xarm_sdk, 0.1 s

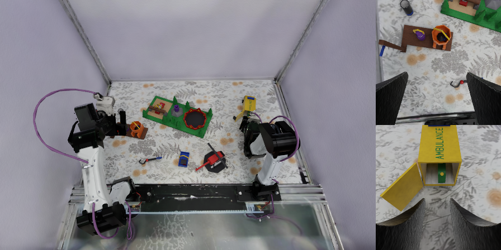R 392 -314 53, 96 -21 -20, -22 -98 -1, 39. L 245 341 263, 76 -6 -65, -8 -100 0, 88. Camera -170 14 965, 51 2 -86, 0 -100 -2
right.set_servo_cartesian([391.9, -314.0, 53.1, -177.8, -78.2, -14.6])
right.set_gripper_position(373)
left.set_servo_cartesian([244.5, 340.7, 263.3, 179.9, -49.5, -4.6])
left.set_gripper_position(839)

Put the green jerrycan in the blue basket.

right.set_servo_cartesian([399.1, -320.4, 48.8, -180.3, -78.3, -12.2])
right.set_gripper_position(316)
left.set_servo_cartesian([244.7, 340.7, 263.3, 180.0, -49.5, -4.7])
left.set_gripper_position(849)
